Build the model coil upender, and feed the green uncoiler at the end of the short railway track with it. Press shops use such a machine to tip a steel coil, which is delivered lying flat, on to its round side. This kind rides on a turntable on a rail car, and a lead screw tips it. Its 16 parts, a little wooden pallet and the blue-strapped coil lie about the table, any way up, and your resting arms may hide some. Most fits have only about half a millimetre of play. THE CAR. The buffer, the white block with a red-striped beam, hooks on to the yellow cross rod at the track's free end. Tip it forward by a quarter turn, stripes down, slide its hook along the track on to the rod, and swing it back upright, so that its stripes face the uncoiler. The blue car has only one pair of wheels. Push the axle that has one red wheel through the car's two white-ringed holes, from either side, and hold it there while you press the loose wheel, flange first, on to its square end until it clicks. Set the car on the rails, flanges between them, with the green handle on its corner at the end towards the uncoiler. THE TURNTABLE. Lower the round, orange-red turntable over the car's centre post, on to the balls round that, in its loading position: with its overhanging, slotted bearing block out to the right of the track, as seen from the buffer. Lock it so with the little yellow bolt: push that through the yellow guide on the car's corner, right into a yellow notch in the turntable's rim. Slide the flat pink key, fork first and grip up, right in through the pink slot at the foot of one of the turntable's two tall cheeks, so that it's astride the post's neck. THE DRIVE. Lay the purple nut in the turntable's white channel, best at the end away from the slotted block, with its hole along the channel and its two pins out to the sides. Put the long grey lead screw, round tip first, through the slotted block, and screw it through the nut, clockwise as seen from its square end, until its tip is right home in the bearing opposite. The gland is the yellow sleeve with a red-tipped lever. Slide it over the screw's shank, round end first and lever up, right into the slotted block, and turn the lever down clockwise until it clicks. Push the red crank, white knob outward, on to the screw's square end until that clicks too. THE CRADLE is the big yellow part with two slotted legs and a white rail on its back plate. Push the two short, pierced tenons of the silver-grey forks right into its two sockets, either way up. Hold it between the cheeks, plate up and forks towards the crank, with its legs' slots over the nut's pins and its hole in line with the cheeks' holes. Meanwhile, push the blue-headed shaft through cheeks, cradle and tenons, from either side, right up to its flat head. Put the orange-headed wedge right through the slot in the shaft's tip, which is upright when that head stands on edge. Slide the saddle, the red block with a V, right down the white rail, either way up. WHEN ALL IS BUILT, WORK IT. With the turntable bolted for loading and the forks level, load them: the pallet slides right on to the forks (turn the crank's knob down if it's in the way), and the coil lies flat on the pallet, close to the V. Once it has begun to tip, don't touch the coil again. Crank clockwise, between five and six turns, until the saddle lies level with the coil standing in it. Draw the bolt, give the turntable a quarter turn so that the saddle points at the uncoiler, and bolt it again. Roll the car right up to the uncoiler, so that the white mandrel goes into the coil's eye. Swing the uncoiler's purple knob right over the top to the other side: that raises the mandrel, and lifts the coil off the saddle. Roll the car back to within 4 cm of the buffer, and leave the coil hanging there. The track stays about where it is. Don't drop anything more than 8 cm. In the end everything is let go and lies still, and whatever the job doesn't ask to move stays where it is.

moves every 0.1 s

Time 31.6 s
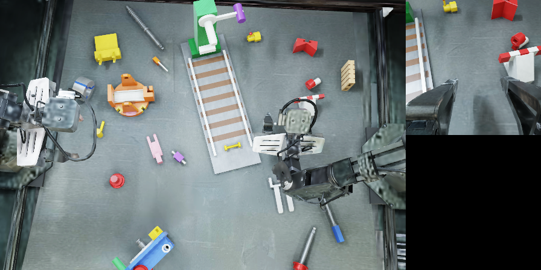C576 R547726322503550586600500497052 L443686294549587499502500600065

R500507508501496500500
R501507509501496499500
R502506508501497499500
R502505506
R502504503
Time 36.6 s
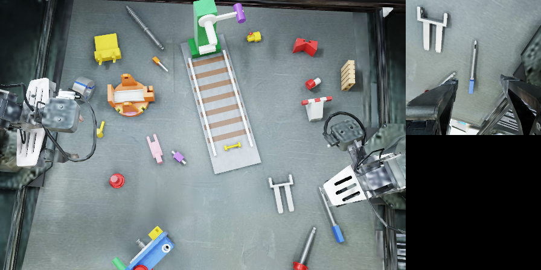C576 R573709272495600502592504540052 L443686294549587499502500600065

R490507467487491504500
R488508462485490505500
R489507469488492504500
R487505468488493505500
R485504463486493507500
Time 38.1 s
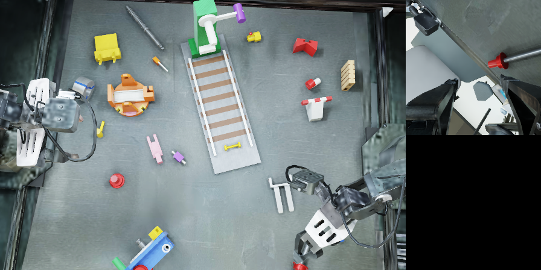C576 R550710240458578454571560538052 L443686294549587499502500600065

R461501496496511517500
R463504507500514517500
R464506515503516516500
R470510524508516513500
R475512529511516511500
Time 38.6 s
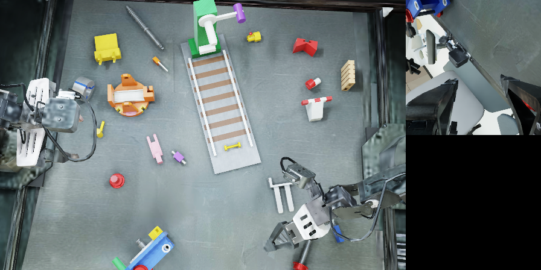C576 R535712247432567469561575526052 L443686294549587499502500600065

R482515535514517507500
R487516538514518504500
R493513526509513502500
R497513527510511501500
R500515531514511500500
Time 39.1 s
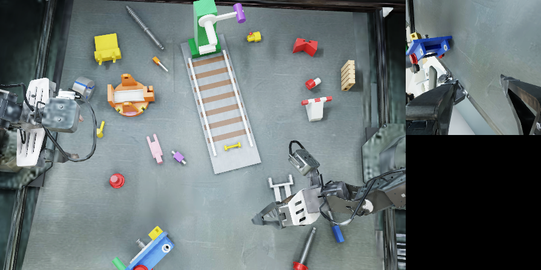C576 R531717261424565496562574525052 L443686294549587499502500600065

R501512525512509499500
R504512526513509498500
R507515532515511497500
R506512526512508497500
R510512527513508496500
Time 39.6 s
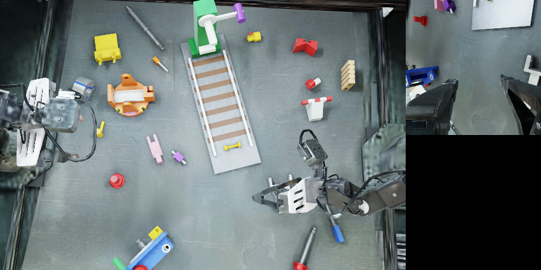C576 R533721273427566518568568527052 L443686294549587499502500600065

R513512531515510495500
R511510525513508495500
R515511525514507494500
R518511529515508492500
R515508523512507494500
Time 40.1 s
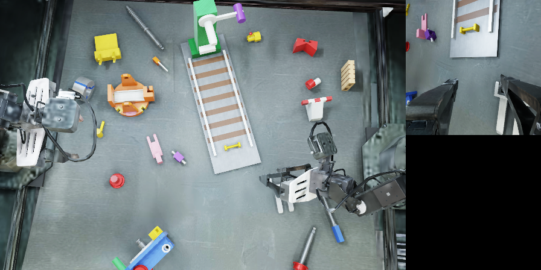C576 R539724285436566539577557529052 L443686294549587499502500600065

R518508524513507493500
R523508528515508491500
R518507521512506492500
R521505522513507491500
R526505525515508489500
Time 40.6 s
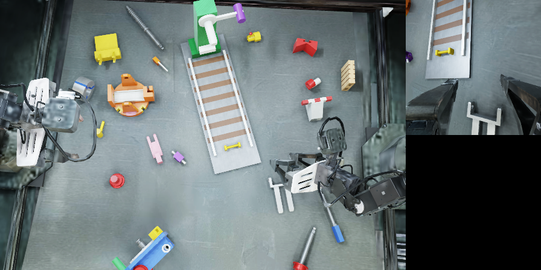C576 R547727295449565557586543528052 L443686294549587499502500600065

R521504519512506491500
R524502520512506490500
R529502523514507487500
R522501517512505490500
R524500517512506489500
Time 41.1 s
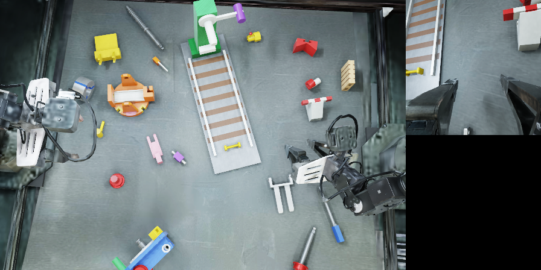C576 R556727304464561571593527524052 L443686294549587499502500600065

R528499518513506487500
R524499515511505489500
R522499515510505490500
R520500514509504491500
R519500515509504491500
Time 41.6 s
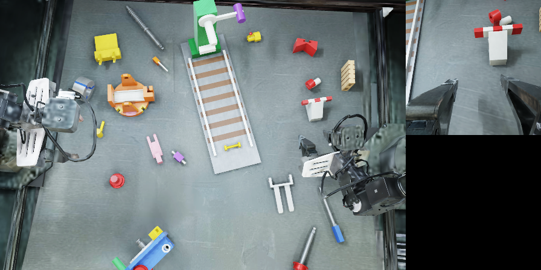C576 R565727310478555580598512519052 L443686294549587499502500600065

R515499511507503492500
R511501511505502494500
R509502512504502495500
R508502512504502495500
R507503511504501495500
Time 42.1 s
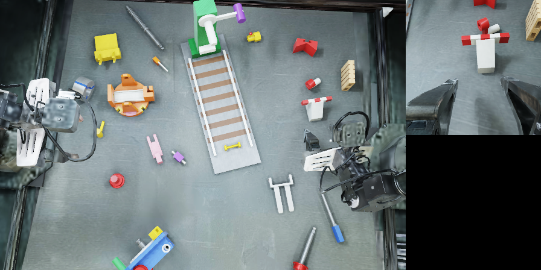C576 R569727313484553583599505516052 L443686294549587499502500600065

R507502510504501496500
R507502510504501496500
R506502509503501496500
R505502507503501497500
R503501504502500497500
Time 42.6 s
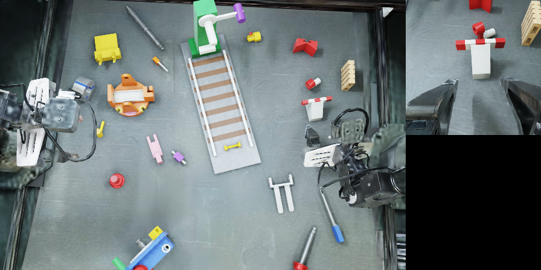C576 R570728316486552585599502515052 L443686294549587499502500600065

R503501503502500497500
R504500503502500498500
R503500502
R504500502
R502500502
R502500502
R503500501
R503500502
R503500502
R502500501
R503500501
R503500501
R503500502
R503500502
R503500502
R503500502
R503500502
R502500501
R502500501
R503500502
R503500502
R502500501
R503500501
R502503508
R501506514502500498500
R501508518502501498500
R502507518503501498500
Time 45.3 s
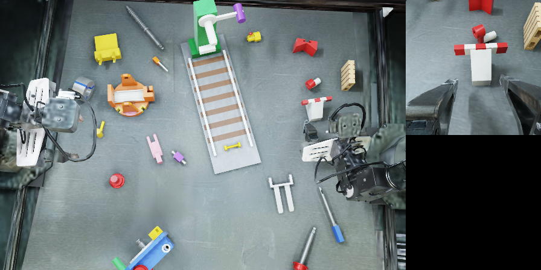C576 R570730320486551585599502515052 L443686294549587499502500600065

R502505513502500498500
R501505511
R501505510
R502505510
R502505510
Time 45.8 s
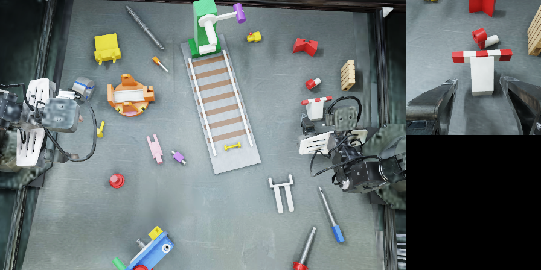C576 R569732324486551585599501516052 L443686294549587499502500600065

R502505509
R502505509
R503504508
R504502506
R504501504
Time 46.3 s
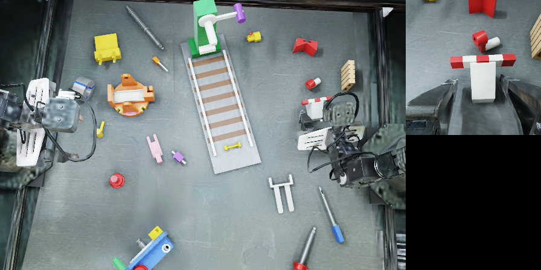C576 R568733327486551585599501516052 L443686294549587499502500600065

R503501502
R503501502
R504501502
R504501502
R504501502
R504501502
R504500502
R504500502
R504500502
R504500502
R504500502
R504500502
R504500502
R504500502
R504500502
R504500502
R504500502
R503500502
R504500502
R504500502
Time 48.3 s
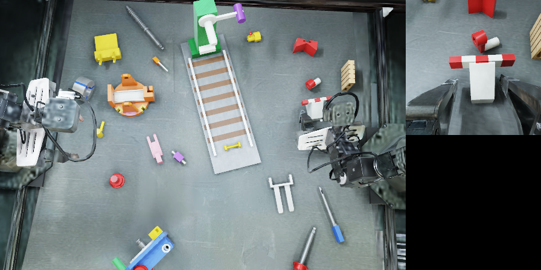C576 R569734327486551585599501516052 L443686294549587499502500600065

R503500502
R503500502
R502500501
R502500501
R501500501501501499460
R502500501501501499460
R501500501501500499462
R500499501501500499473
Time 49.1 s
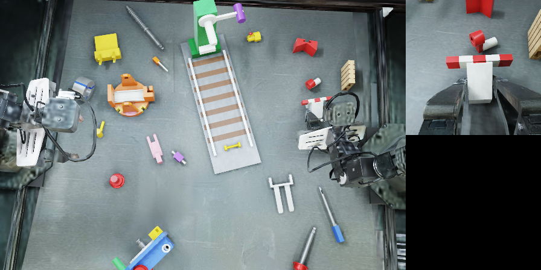C576 R569734327487551585599500515028 L443686294549587499502500600065

R500500501501500499473
R500499501501500500473
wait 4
R497489499
R495478498499500501490
R484478492494498504490
R475483488490498507490
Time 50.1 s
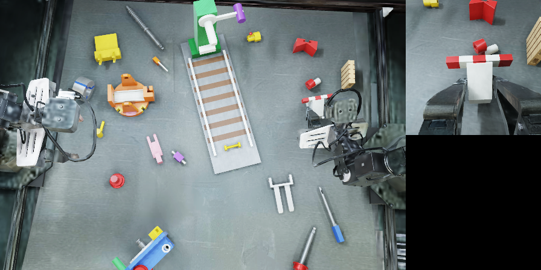C576 R567728326486553584599501516028 L443686294549587499502500600065

R465492484487497509490
R460497481486496510490
R466499484488496509490
R464498483488495509490
R460497482488494510490
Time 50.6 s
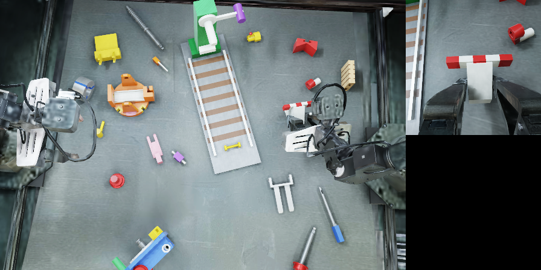C576 R554728320475564572597516519028 L443686294549587499502500600065

R460496482488494510490
R459493481488493510490
R457491481488493510490
R458490481489493510490
R458487481489493511490
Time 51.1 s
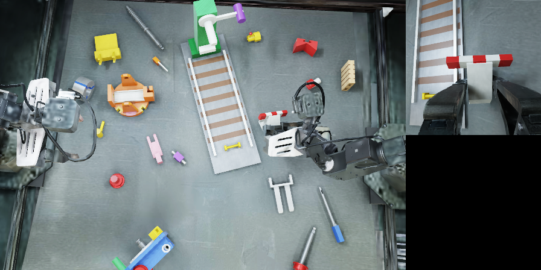C576 R539727313461571558592532523028 L443686294549587499502500600065

R457485481489492511490
R458484481490492511490
R457482481490492512490
R456481481490492512490
R458482481490492511490
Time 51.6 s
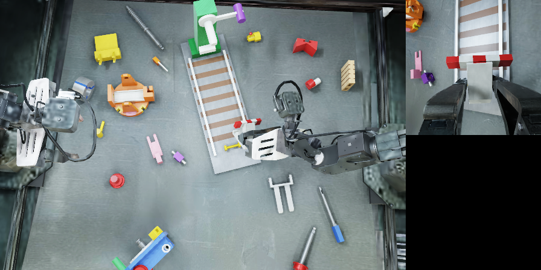C576 R523722306445572542583549525028 L443686294549587499502500600065

R459483481490491511490
R457481480489491512490
R461483481490491510490
R461481479490489510490
R460481477488488510490
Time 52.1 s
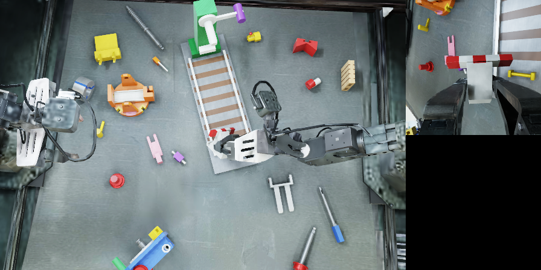C576 R509718298431569524573564525028 L443686294549587499502500600065

R466482480490490508490
R467482478489488507490
R464481474487487507490
R472482481490490506490
R475483481490489504490
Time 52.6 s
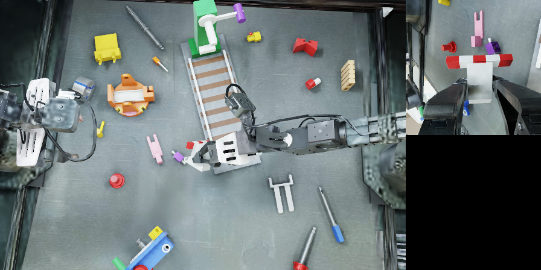C576 R497714290425566502565573523028 L443686294549587499502500600065

R475483477487486503490
R477484476485484500490
R482486478486483497490
R488489483488483494490
R494492487489483492490
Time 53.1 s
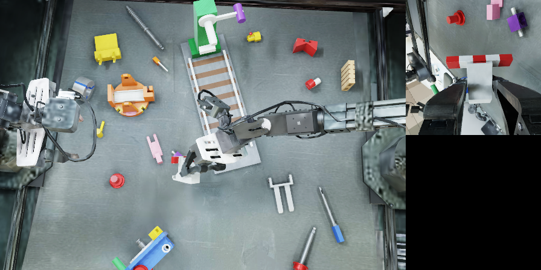C576 R492713281433568471566573519028 L443686294549587499502500600065

R500494492490485490490
R505496496491486487490
R509497502492488485490
R512498506494489484490
R515498512496491483490
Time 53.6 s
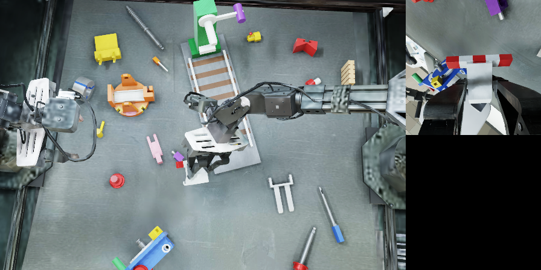C576 R497717281458577451579557522028 L443686294549587499502500600065

R517499515497492483490
R519498519499494482490
R520498522500495481490
R521496524501497481490
R522496526501498481490
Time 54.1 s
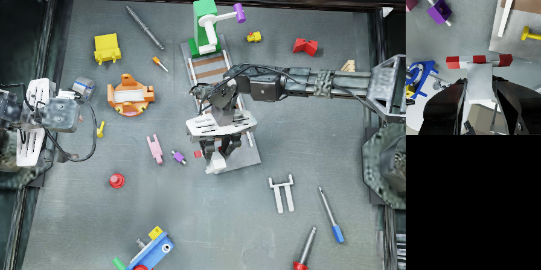C576 R509721290488584448592529526028 L443686294549587499502500600065

R521495526502499482490
R519495525503499484490
R512494518502499489490
R508495513502499492490
R506496511502500494490
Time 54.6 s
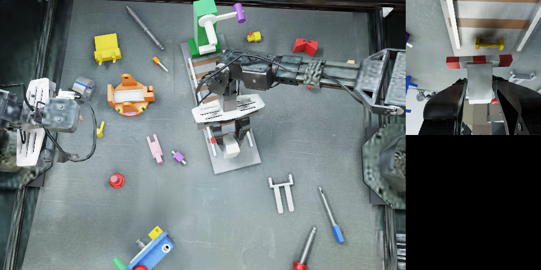C576 R517723298509586450596505526028 L443686294549587499502500600065

R505496511501500495490
R502495508501500497490
R499495506
R497497503500500500490
R497498503
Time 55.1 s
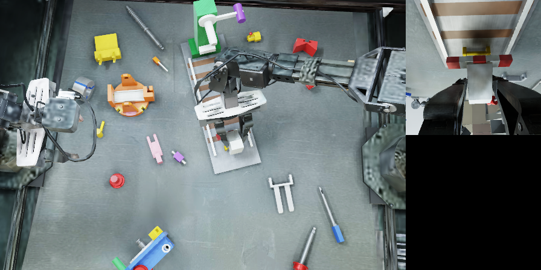C576 R520725301514586451597499526028 L443686294549587499502500600065

R497499503500500501490
R497498503501500501490
R497497502
R496495501
R496493499
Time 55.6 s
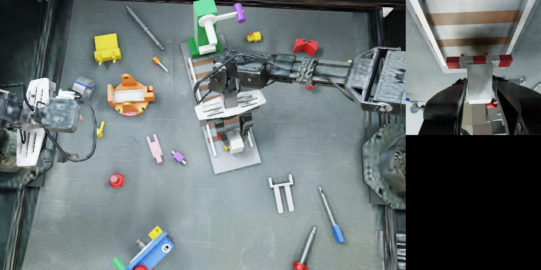C576 R520728302516586452597497526028 L443686294549587499502500600065

R497492500
R496492500
R496492499
R496492499
R496491499
R496492500
R496492499
R496492499
R496492500
R496492500
R496492499
R496492500
R496492499
R496492500
R496492500
R496492500
R496492500
R497493499
R498494500
R498494500
R498494500
R498494500
R498494500
R498490500
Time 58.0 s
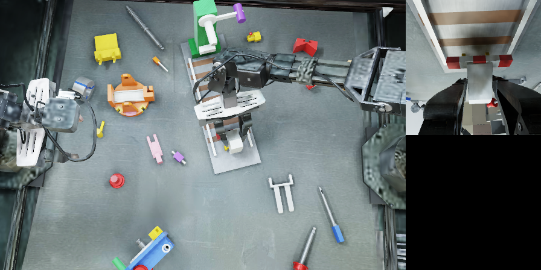C576 R520727302515586452597497526028 L443686294549587499502500600065

R498484499
R498488500
R497493500501499503490
R497498500
R498501499
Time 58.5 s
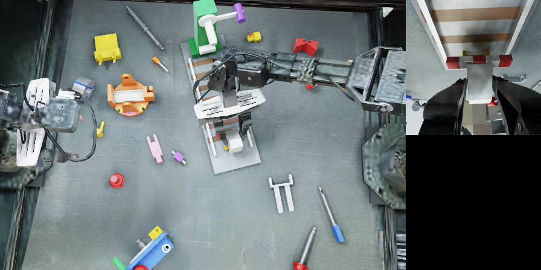C576 R519726302515586452597498526028 L443686294549587499502500600065

R499503499
R500504499
R501503498
R502502498
R503502498
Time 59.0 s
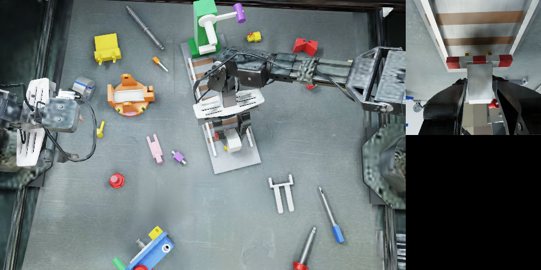C576 R519727302513587453597499525028 L443686294549587499502500600065

R503502498
R501501498
hold
R501501498
R501500499
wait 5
R501500498
hold
hold
hold
R500502499
R500505499
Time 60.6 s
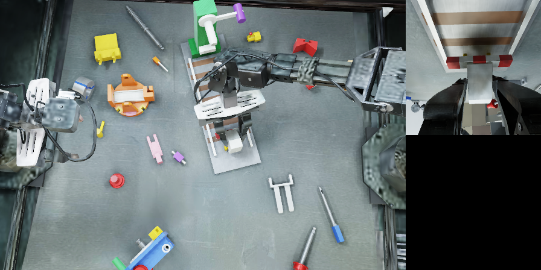C576 R519727302514587452596499526028 L443686294549587499502500600065

R500507500
R500508499
R500507500
R500508499
R500506499
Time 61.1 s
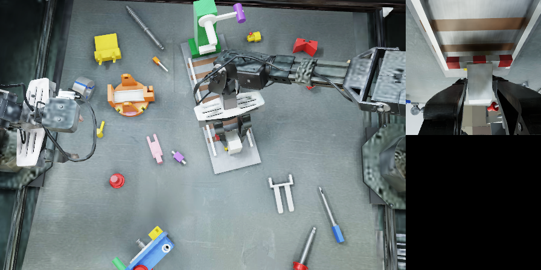C576 R519730302514587452597499526028 L443686294549587499502500600065

R500503499
R500502499
R501502499
R501502499
hold
R500500500
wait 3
R500500503
R499500506
R498500507
R497501509
R496500512
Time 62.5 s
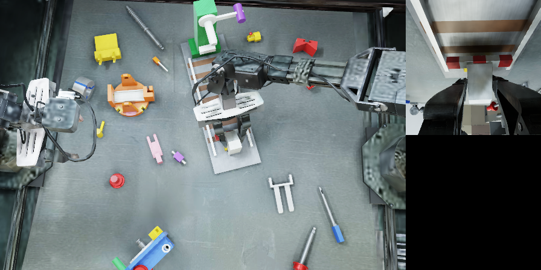C576 R519730302515586452596499527028 L443686294549587499502500600065

R497500514
R496500516
R496500516
R496500516502502501490
R496500516502503501490
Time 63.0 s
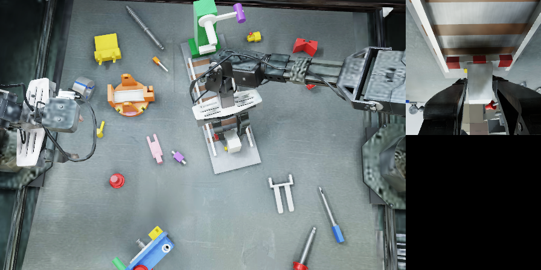C576 R519730303516586451596498528028 L443686294549587499502500600065

R500500500500500500490
R500500500
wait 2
R498500504501501501490
R498500507502502501490
R497500510502502501490
R496499513503503502490
R496499513503503502490
R497500513503503502490
R497499512503503502490
R497499513503503502490
R498500512503503502490
R498500512503503502490
R498501512503503502490
R497501512502502502490
R497502512502502501490
R496501513503503501490
R496501512502503501490
R496502512502502501490
R495501511502502501490
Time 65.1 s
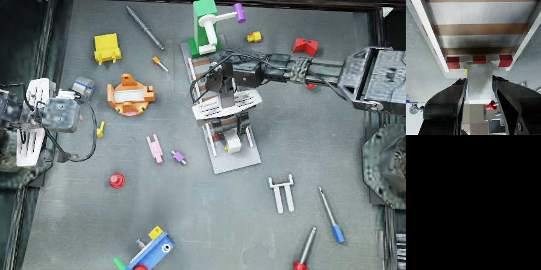C576 R519730303516586451596498528028 L443686294549587499502500600065

R495500511502502502490
R495500511503503502490
R496499512503503502490
R496499512503502502490
R497500512502502502490
R497499513503502502490
R497500512503503502490
R496500512503503502490
R496500512503502502490
R496500513503502502490
R496500512503502502490
R497500512503503502490
R497500512503503502490
R496500512503502502490
R496500513503503502490
R497500512503502502490
R496500514502503502490
R496500515502502502490
R495500517503503502490
R495500518503503502490
R495500518503503501490
R495500518503503502490
R495501517503502502490
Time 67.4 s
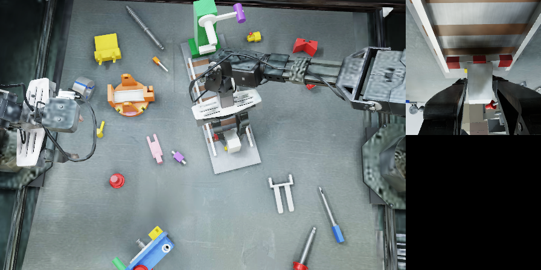C576 R519730303517585451596498528028 L443686294549587499502500600065

R495500518503503502490
R495500518503503502490
R495500518503503502490
R495500517503503502490
R495500518503503502490
R496500515503503502490
R496499513503503503490
R497498513503503503490
R497497514503503503490
R498498515503503503490
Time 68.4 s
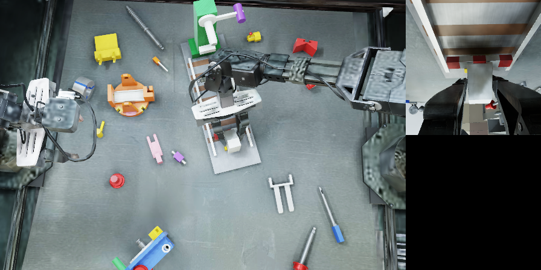C576 R519730303517585451596498528028 L443686294549587499502500600065

R499500514503503502490
R498500514503503502490
R498501514503503502490
R498502514503503502490
R497502514503503502490
R496502513502503502490
R495503513503503502490
R495502513503503502490
R494501513503503502490
R494500514503503502490
R494499513503503502490
R495499513502503502490
R496498514503503502490
R496498513503503502490
R497500514503502502490
R496500514503503502490
R496500513502503502490
R496500514503503502490
R496500514503503502490
R496500514503503502490
R496500514503503502490
R497501513502503502490
R496500514503503502490
R496500514503503502490
R497501514502503502490
R496500514503503502490
R496500516503502502490
R495500518503503502490
R495501518503503502490
R495501518503503502490
R495500518503503502490
R495500518503503502490
R495500518503503502490
R495500517502503502490
